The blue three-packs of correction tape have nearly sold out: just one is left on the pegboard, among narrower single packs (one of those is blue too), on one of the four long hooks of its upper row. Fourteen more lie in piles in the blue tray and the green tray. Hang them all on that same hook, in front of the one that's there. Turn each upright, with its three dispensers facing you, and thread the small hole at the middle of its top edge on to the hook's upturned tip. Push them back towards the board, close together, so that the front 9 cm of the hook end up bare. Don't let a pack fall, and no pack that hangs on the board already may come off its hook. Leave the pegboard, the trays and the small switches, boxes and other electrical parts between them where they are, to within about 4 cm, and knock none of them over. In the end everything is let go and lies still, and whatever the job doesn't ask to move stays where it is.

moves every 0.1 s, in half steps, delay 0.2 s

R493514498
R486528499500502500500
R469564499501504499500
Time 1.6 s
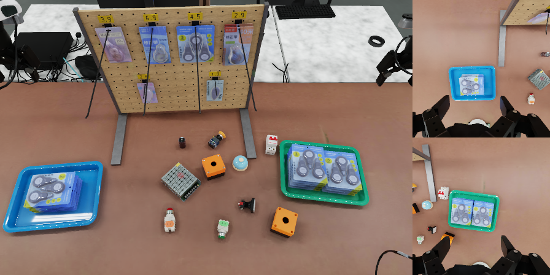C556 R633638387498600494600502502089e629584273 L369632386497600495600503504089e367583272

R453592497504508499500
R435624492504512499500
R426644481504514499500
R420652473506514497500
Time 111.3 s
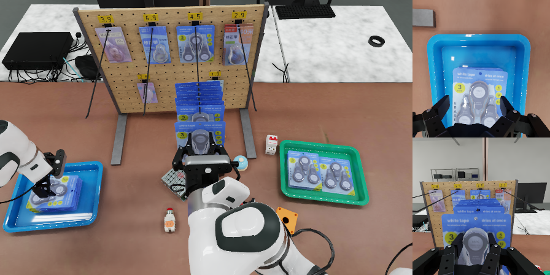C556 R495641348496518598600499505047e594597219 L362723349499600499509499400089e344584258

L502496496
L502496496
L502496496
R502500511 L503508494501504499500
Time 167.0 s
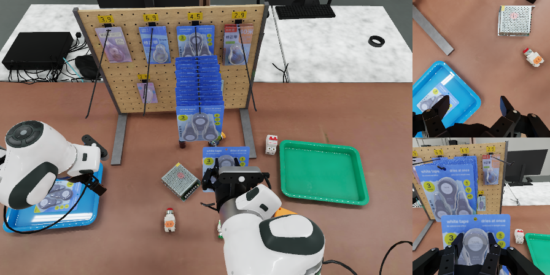C556 R510657339497541591600501503047e603600208 L408697338503599511574505433089e362584230

R434412528535498500490 L366616531485568516500
R457430551525498501490 L367616533485566516500
R469444561517498501490 L367616533484566518500
R475454553511496503490 L376612530481562518500
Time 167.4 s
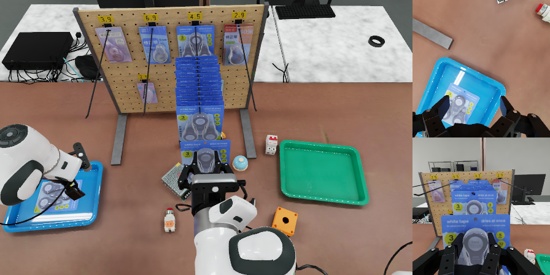C556 R498647339497523597600499504047e593609203 L388710342501600508547506412089e362582239

R477460540508494503490 L387608528481556518500
R477466519507494505490 L414602525482542513500
R479468503506494503490 L438596521484530512500
R479470495506494503490 L463584515487520509500
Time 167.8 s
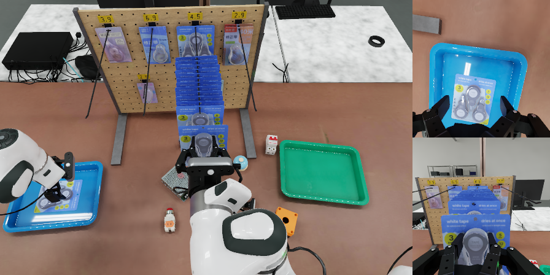C556 R497644349498520598600499503047e586611206 L369723346496600505519505402089e363581254

R479470492506494503490 L477574510488512508500
R480472494506494503490 L487554507490508507500
R482472492506494503490 L487540504491506505500
R486474494506496503490 L489530502491506505500
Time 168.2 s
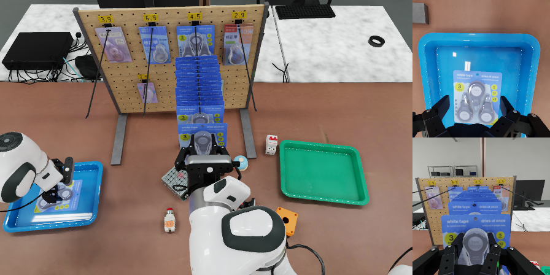C556 R496644349497520598600499503047e586611207 L365732348494600503511504401089e365581266

R493478498507498502490 L489526502491504505500
R500482500 L490524501491504505500
R501488501 L489526500491504505500
R504494502 L490526498490504504500
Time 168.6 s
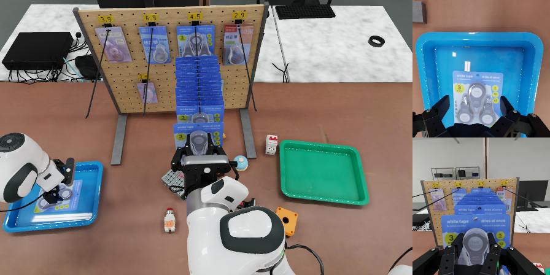C556 R494642348495519598600500505047e585611207 L364733348494600503510504401089e365582268

R504500502 L494522497491502502500
R504502502 L500516497494502503500
R504504502 L503506497
R503506500 L503498497
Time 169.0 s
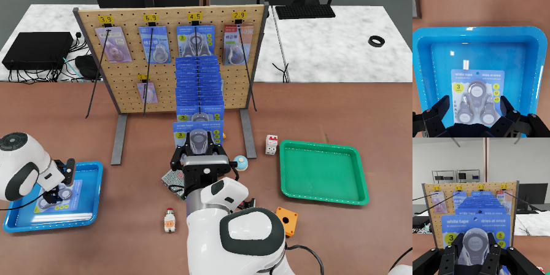C556 R494640348495516599600500505047e585612205 L363735349492600501508502400089e365583271

R503506500 L502494496
R503506500 L500492497
R503506500 L499492496
R501504499 L500492497
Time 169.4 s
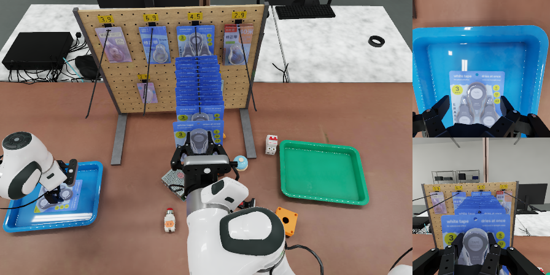C556 R494640348495516599600500505047e585613205 L363737349491600499507500400089e366583274

L502492496
L502492496
L502492496
L502494496
L502496496
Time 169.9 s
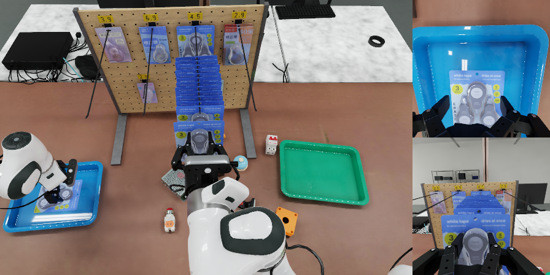C556 R495640349495516599600500505047e585613205 L363737349491600499507500400089e366583274

L503498494
L502500493
L503502494
L500502497
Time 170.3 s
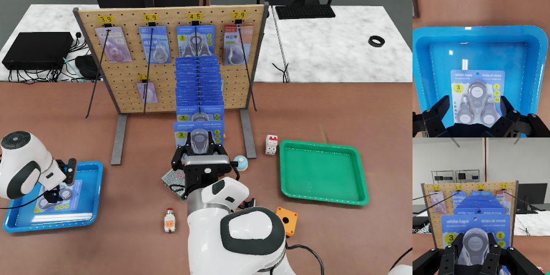C556 R495640349495516599600500505047e585613205 L363736349491600499508500400089e365583273

hold
hold
hold
hold
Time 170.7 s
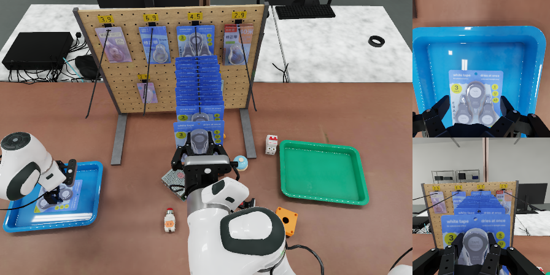C556 R494640349495516599600500505047e585613205 L363736348491600499508500400089e365583272

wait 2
R501500513 L500512503
R499498525 L497524503
R498498537 L496542504500502500500
R497496547 L496562504
R492496545 L494572505
R488496541 L494578505
R484498536 L495564507
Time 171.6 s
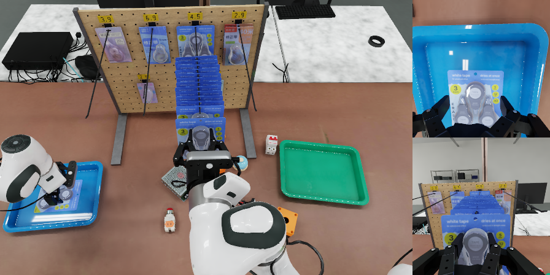C556 R496640351496517599600500504047e584613206 L363738348491600500507501400089e365583274

R482502530 L495546510
R485502525 L497530514
R489498518 L496520517
R489498518 L496516517
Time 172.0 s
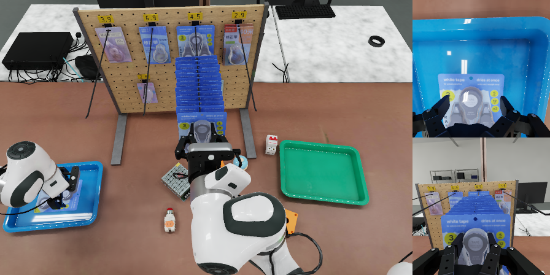C556 R496640356496517598600501504047e581613209 L363745346492600499507500400089e366586282

R489498518 L497516514
R489498518 L497516508
R489498518 L497512506
R491498517 L499506501
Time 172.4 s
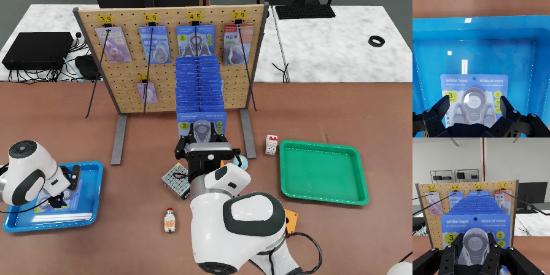C556 R496640356496517598600501504047e581613209 L362746348491600500507500400089e366586284

R489498515
R492498512 L499494499
R494500505 L500494497
R494502497 L500494497
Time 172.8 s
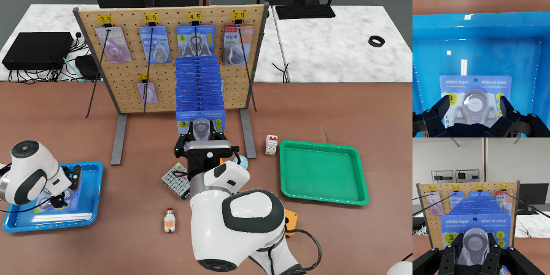C556 R496640358495516599600500505047e580613210 L362748349491600499507499400089e366588287

R495500491 L500494497
R498500491 L500494497
R500500492 L500494497
R502500493 L500494497
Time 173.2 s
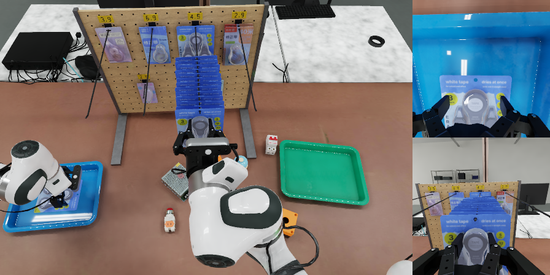C556 R495640359495517599600500505047e579613211 L362748349491600499507500400089e366588287

R503500494 L500494497
R504500496 L500494497
R504500496 L500494497
R504500496 L500494497
R506500497 L499496496
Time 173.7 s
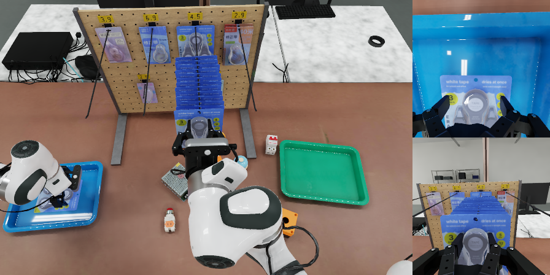C556 R494640358495517598600500505047e579613211 L362748349491600499507500400089e366587286

R504500499 L499498493
R506500500 L499500493
R506500500 L499500496
R506500500
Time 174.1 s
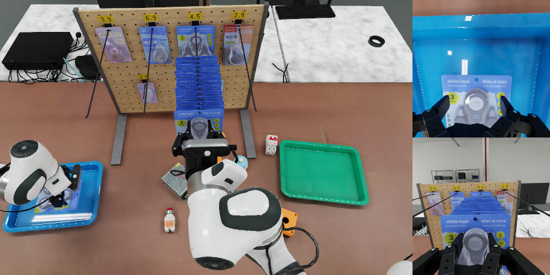C556 R494640358495517598600500505047e580612211 L362747349491600500507500400089e366587286

R504502502
R504502502
hold
hold
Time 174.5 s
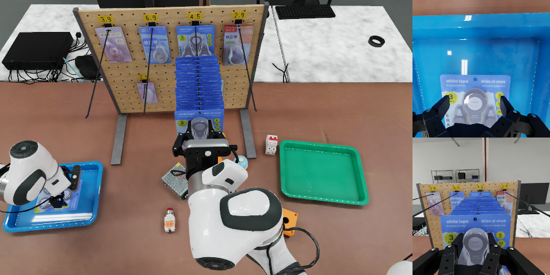C556 R495640358495517598600500505047e580612211 L362747348491600499507500400089e366587285

hold
hold
hold
R495502507 L500500500499502499460
R494506514 L500500500499502499460
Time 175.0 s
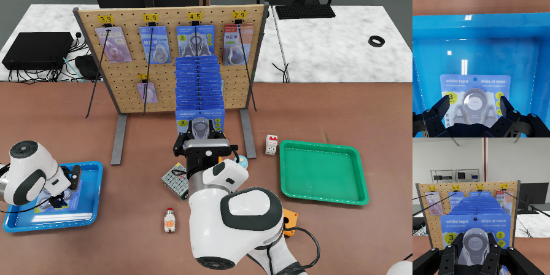C556 R495640358496517598600500505047e580612211 L362747348491600499507500400089e366587285

R493508528506498500490 L500500500499502499460
R491508541511498500490 L503500500499502499460
R491508552518500499490 L503500500499502499460
R491506558527500500490 L504500499499502499460
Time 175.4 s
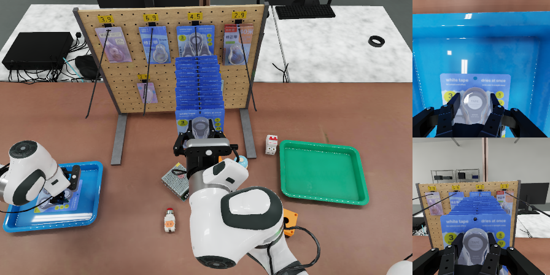C556 R495640359495517598600500505047e579613211 L362747348491600499507500400052e366587285

R492502548526502498490 L504500499500500500460
R494500535523502498490 L504500502500500500460
R495498524519504497519 L506484500500500500460
R495496518514504498519 L506468500
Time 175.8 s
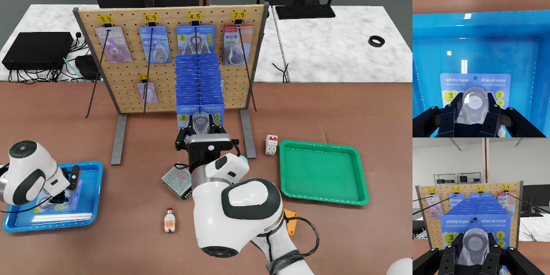C556 R495642364493513599600501507047e575616213 L361747348492600499506500400047e366587285

R494498503511502498519 L507432502
R495498488510502499512 L507398505
R506502459506502497500 L513374502504496499490
R517506433503502497500 L517360501504492499490
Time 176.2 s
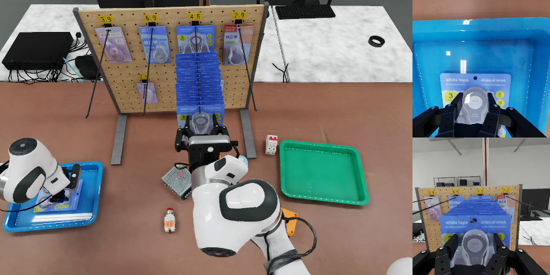C556 R495642365494509599600500506065e572620211 L363745348492600498506498400047e366586283

R568514429487504498500 L547372495507474496490
R615522435470504497500 L574390489510458493490
R655536447453504497500 L603410484513442493490
R673554458439502496500e686360511 L621424481513432493490
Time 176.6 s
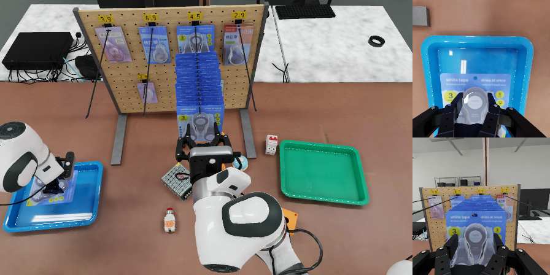C556 R498641356494510599600500506066e580618206 L367724349493600498513499401047e366581261

R674576459429500494500 L630430481512426492490
R667586457425498495500 L631430483513424491490
R659584451427498494500 L629426484516426488490
R652574447431496496500 L631420488520430487490
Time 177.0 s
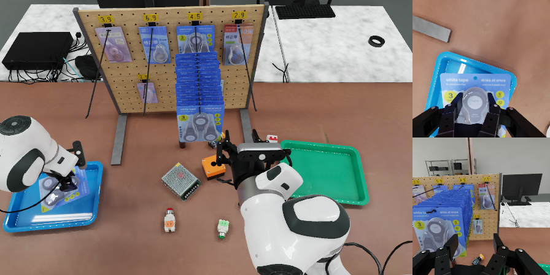C556 R525642350496531595600501504066e604603203 L384712346497600502544503410047e368581246

R637556448439496496500 L632414490526436484490e488516419
R625536450449496498500 L635410490530440483490e485520419
R604518456462498500500 L642406489535446479490
R591500460470500500500 L646404491542450478490
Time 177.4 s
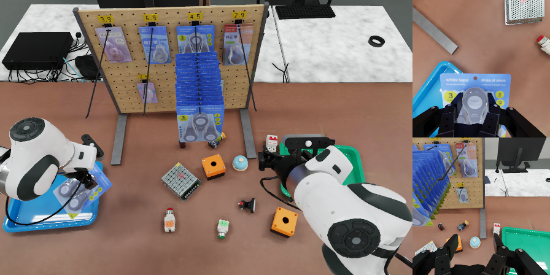C556 R547653346497560580600499504066e632593210 L401703344500600509569507428047e369582236

R571488465480500502500 L650400492549456477490
R552482468487500504500 L652398494555462474490
R531480474493498504500 L655392491561466474490
R518480478 L656388492565470473490
